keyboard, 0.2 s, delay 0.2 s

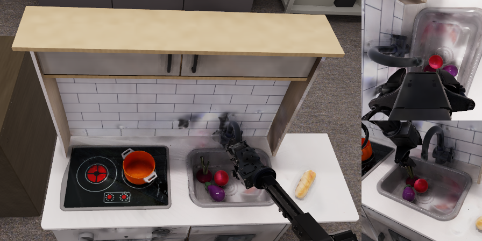R 190 754 477, 6 87 50, 23 47 -85, 55. Camera 858, 6 78 62, 100 -8 0

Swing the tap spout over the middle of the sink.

> d1
